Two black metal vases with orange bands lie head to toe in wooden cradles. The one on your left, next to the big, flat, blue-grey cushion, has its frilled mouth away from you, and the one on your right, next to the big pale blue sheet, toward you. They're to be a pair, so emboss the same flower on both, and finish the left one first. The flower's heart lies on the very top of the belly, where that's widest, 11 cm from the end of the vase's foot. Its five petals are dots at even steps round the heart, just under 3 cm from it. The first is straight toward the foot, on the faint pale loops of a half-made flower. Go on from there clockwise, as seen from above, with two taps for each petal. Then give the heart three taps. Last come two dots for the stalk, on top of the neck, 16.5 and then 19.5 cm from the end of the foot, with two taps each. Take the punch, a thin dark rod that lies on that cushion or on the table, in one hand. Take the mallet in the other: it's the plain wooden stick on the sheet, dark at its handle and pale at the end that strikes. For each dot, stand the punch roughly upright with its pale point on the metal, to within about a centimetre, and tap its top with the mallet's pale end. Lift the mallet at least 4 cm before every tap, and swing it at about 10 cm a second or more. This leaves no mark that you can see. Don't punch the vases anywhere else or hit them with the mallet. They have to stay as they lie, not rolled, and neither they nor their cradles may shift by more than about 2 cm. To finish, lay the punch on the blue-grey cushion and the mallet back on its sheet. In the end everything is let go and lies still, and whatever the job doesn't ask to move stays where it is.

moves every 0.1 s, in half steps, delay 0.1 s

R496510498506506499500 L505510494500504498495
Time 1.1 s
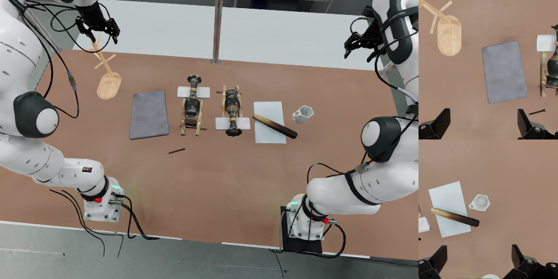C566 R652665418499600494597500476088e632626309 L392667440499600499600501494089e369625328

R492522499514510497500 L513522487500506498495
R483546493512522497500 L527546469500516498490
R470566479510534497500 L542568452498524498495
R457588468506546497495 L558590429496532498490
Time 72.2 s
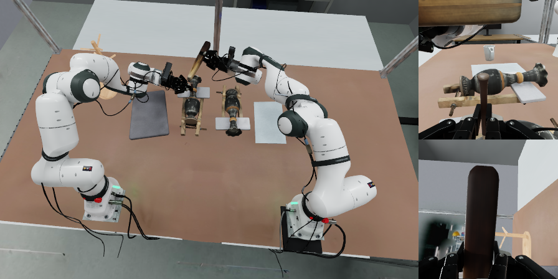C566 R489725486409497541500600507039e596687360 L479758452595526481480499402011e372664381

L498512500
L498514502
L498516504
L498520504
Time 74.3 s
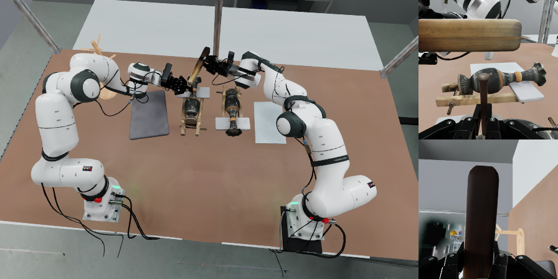C566 R489736485408500540502600504039e596690361 L478758451595526480480499402011e372664381

R497456514506502503490
R499390514508504497490
R499350512506504495490
R501426508504504496490
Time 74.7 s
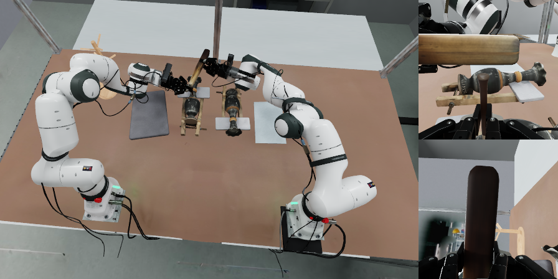C566 R489734485408496539499600506039e596694362 L478758451595526480480499402011e372664381

R500522500500504496490
R499616494498504496490
R500670496
R500584502
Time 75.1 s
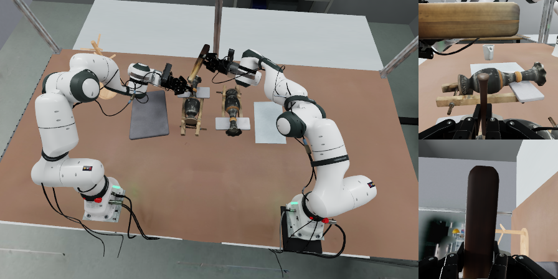C566 R489733485408498539501600506039e596691361 L478758451595526481480499402011e372664381

R499474510504504502490
R499388514508506499490 L500484502
R499346512508506497490 L500468502
R503376510504506496490 L500452504
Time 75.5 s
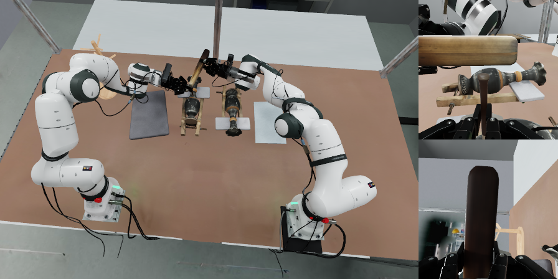C566 R488735486408496539499600506039e596694362 L478758451595526481480500402011e372664381

R506430503500508496490 L501440506
R519482510498516496490 L500454522
R530512519498524496490 L501474538
R534526527498528498490 L502518544
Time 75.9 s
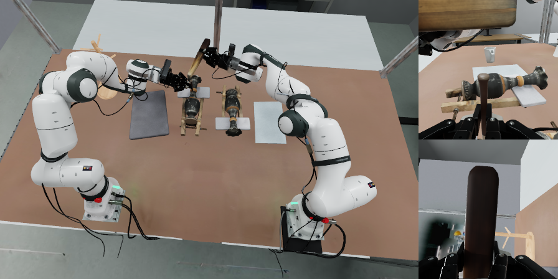C566 R489721487409497541500600508039e596686360 L478752452595526481480502402011e372661379

R534530527500528500490 L504556548
R526524520500522500490 L507564540
R517522515500516500490 L513562531494502499490
R511512509500512500490 L516544525
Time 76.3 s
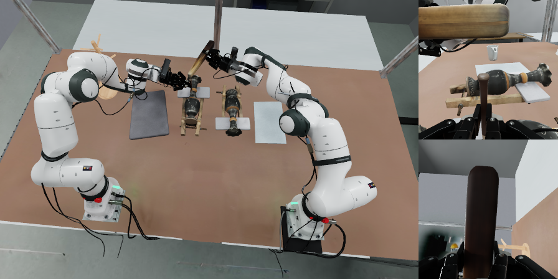C566 R493726491414498551501600506039e597686361 L477756456595527482482501402011e371664381

R507506507502510500490 L516524521
R505502508502510500490 L516512519
R505500508502508500490 L513506515
R505500508502508500490 L513508513
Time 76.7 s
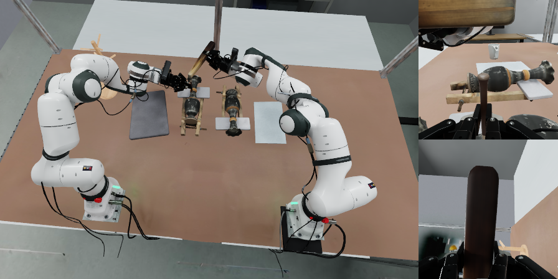C566 R494727491414498552502600506039e597686361 L477759457595526483482500402011e372668383

R505500508502508500490 L511508513
R505500506502508502490 L511508513
R502500504 L507504513
L505500510
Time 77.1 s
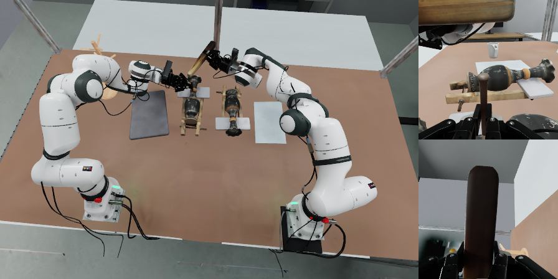C566 R494727491416498554502600507039e597686361 L479760458595527481481500402011e373669384

L501496506
L498496502
L498496500
L498496498
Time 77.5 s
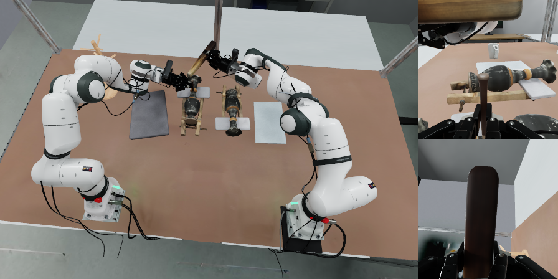C566 R494727492416497555502600507039e598686361 L479760459595526481480500402011e373671385

L498496496
L498498496
L498498496
L498498496
L498498496
L498498496
L498498496
L498498496
L498498496
L498498496
L498498496
L498498496
L498502496
L498506496
L498510498
L498512498
L498516500
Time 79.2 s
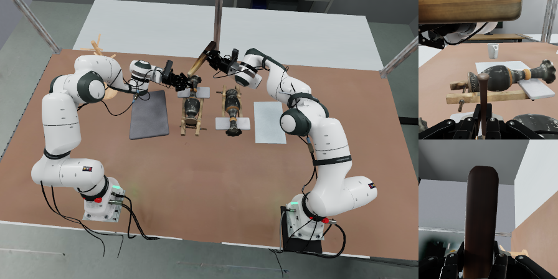C566 R494727492416497555501600507039e598686361 L479761459595526481480499402011e373671385

L498520500
L498524500
L498526500
L498532500
L498534500
L498538500
L498542500
L498546500
L500500500
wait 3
R500540502
R502582502498498498490
R500618502
R500638502
R498552504
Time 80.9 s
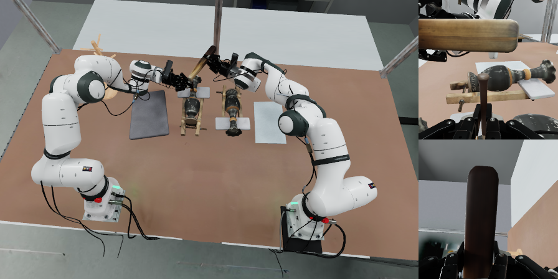C566 R495738492417499555502600505039e597691362 L479761459595526481480499402011e373671385

R496460504
R498394502503500494490
R498354498501500492490
R499432492499498492490
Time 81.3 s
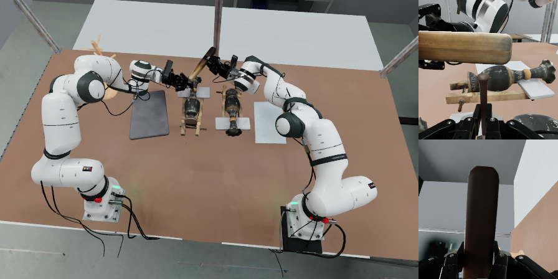C566 R495736494417494555498600508039e597696362 L479761459595526480480499402011e373671385

R501528484495498490490
R502622480491496491490
R504674480491496493490
R503590488495496494490
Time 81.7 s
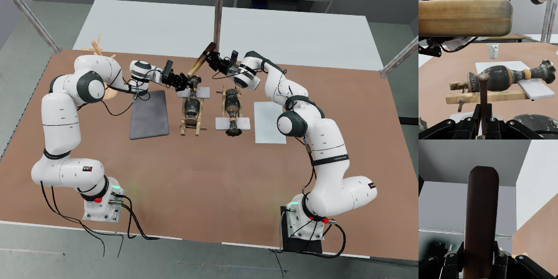C566 R494735493417496556500600508039e597692362 L479761459595526481480499402011e373671385

R502482496
R502392500503498494490 L500484502
R502350498501498492490 L500464500
R501364492497498490490 L500450500
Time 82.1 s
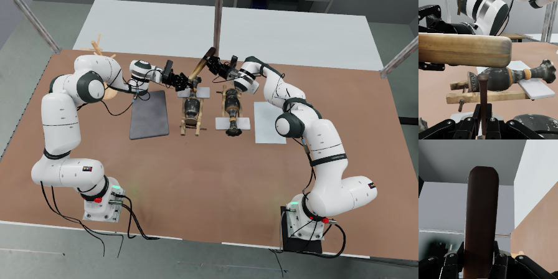C566 R494739493417494555498600508039e597697362 L479761459595526481480499402011e373671385

R502400482493496491490 L502442498
R522436472491492489490 L521434492
R539456468491490491490 L543432486
R581476463491488491490 L582448479
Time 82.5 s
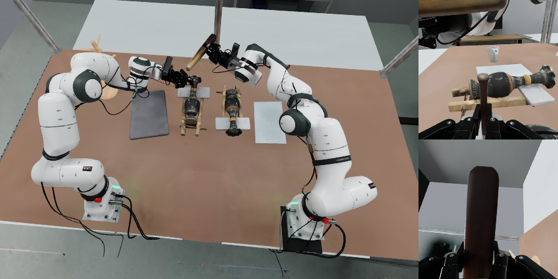C566 R494718495418492556498599511039e597687361 L480754459595526481480502402011e373667383

R617486458491486493490 L616466474
R642494447491482493490 L642486470
R653502438491480493490 L656494472494496499490
R652506428491480493490 L663494482494494497490
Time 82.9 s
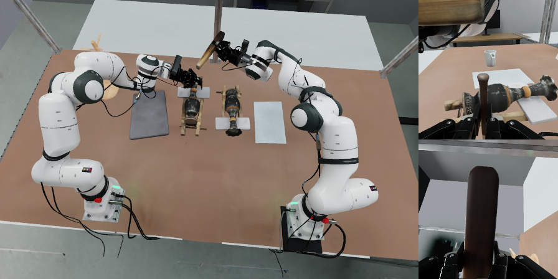C566 R509714495416493553498599511039e607675361 L495747453594528479478502402011e378664380

R648508423489480491490 L664494492494494495490
R642510419489480491490 L665498500493494493490
R640510422489480491490 L665502504493492491490
R626520427489482493490 L653516509491492489490
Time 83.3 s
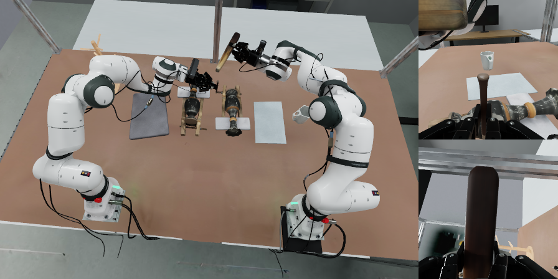C566 R532713491412493547498599512039e621666359 L517746446593531479477502403011e389667379

R613534432489486493490 L639530510491492489490
R579546439489488493490 L606544517491492489490
R549554445489490493490 L576554523491494491490
R524544452489492493490 L549544528493494491490
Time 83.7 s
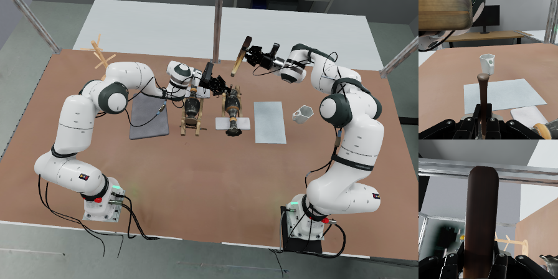C566 R548717487410493544498599511039e628662357 L535750442593530479478502402011e399675379

R508532459491492493490 L531532529493494493490
R503518464493492493490 L521518528495494492490
R505512467495492494490 L520506522495496494490
R505510469495494494490 L519502516495496494490
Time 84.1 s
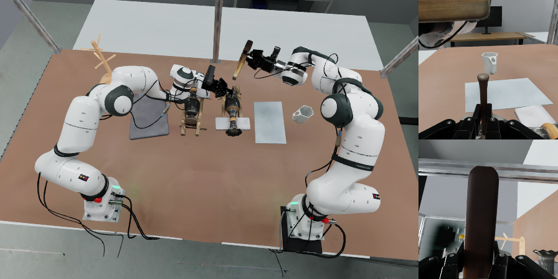C566 R549721485410494543498600509039e629662357 L537755444594529480479501402011e402681380

R505510469495494494490 L519502514495498494490
R505510469495494494490 L519504512495498494490
R508508473495494494490 L519504512495498494490
R508502479496496496490 L515500513497498494490
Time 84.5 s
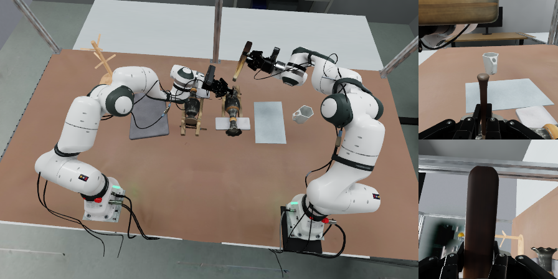C566 R549722483409496542499600509039e629662357 L538755444594528480480500402011e402683380

R509496487 L509494513
R505492494 L503494512
R502494496 L499492508
L498492504
